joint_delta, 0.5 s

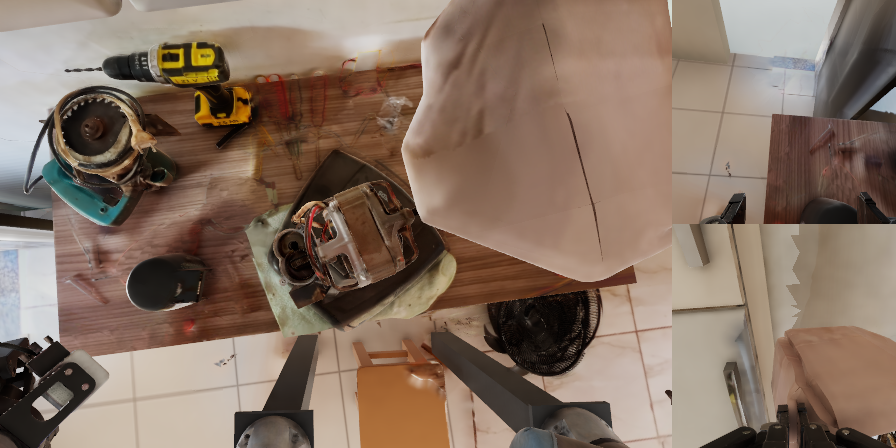R joints 72 -119 135 -199 -35 277, 409 -65 539, 79 61 3, -3 8 -100, 9. L joints 84 -130 122 -82 -64 75, 240 530 311, 5 42 -90, 98 14 12, 87. Camera 389 170 745, 10 -1 -99, -3 -100 0

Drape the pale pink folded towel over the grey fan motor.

R542519509420489548491 L500500500500500500501
